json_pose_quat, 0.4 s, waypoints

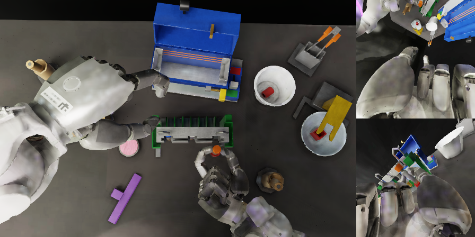R 362 -67 108, 94 11 32, 12 -99 -1, 11, tips -48 -78 195, -46 -94 195, -29 -70 100, -9 -76 95, 9 -85 85. L 398 50 388, 6 -58 -81, 96 -18 20, 28, tips -46 78 194, -44 113 193, -23 78 97, -4 79 91, 17 85 83. Camera 302 11 866, 16 1 -99, 4 -100 -1
{"right": {"position": [0.362, -0.067, 0.108], "rotation": [0.053, -0.582, -0.032, -0.811], "gripper": 0.011, "thumb": [-0.048, -0.078, 0.195], "index": [-0.046, -0.094, 0.195], "middle": [-0.029, -0.070, 0.100], "ring": [-0.009, -0.076, 0.095], "little": [0.009, -0.085, 0.085]}, "left": {"position": [0.398, 0.050, 0.388], "rotation": [0.260, 0.751, 0.585, -0.161], "gripper": 0.028, "thumb": [-0.046, 0.078, 0.194], "index": [-0.044, 0.113, 0.193], "middle": [-0.023, 0.078, 0.097], "ring": [-0.004, 0.079, 0.091], "little": [0.017, 0.085, 0.083]}}

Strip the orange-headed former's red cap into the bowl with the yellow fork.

{"right": {"position": [0.356, -0.067, 0.108], "rotation": [0.053, -0.581, -0.031, -0.812], "gripper": 0.000, "index": [-0.045, -0.094, 0.195]}, "left": {"position": [0.397, 0.050, 0.388], "rotation": [0.260, 0.752, 0.585, -0.160], "gripper": 0.030, "thumb": [-0.046, 0.079, 0.194], "index": [-0.043, 0.112, 0.193]}}
